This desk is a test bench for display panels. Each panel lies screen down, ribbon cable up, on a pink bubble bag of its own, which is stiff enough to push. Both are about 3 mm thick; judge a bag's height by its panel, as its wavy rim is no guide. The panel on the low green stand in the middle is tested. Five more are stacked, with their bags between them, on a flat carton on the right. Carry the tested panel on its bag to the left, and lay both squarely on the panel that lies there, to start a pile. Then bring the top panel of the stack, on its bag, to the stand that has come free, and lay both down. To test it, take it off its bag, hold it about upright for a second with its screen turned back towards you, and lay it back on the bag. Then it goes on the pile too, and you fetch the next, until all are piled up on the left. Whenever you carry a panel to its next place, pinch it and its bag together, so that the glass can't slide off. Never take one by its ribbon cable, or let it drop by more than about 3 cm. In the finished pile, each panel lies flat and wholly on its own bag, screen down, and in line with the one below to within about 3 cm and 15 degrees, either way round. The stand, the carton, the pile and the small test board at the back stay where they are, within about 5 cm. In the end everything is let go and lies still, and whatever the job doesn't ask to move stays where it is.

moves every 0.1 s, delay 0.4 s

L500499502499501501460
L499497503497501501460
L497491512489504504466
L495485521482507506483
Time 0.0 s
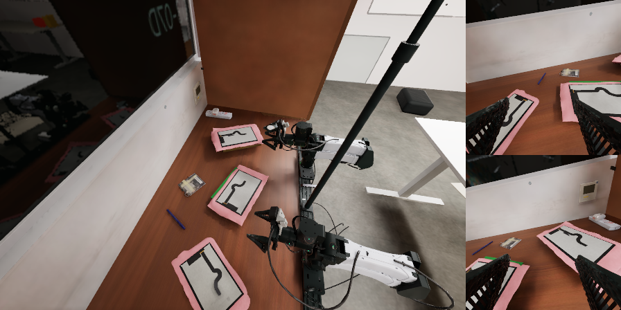C546 R540661433404509528529518594090 L514664318407512535537516592090

L496482531472511510492
L496475536466512515500
L498481540462513518500
L500490540460513520500
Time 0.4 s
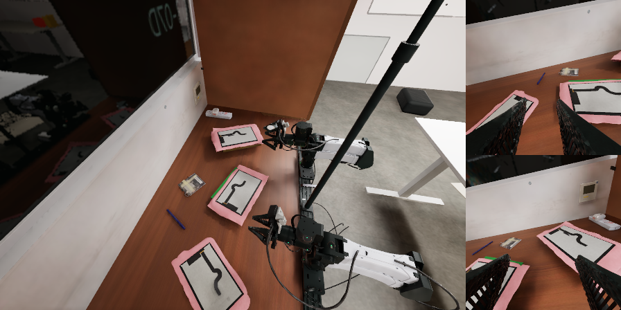C546 R540661433404509528529518594090 L514664321408514538540520589038

L503503540459512520500
L506511540459512520500
L510523539460513520500
L512530538460513521500
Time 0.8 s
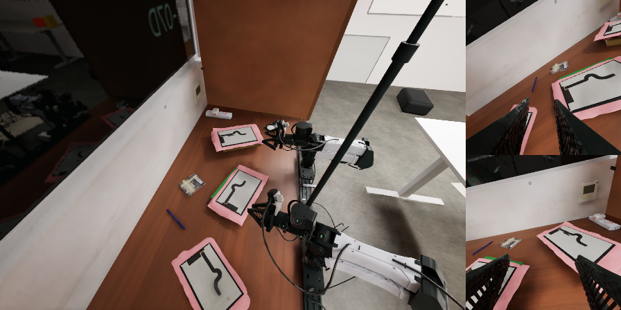C546 R540661433404509528529518594090 L515663335415520549552552568034

L517544535461512519500
L521556530460511518500
L518552518467508514500
L513540510474505512500
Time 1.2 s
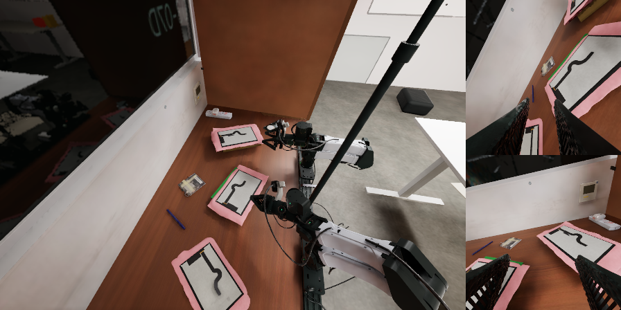C546 R540661433404509528529518594090 L519671350422527556550581530034

L505519504486502509500
L500506503493500506500
L498497503498499504500
L498495505
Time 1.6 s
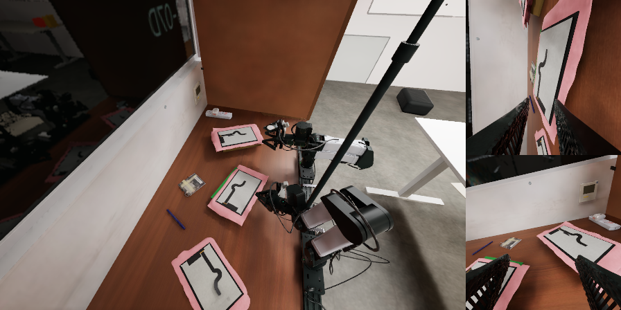C546 R540661433404509528529518594090 L527689361426538556538592489034

L499495506
L499495506
L499495506
L499496505
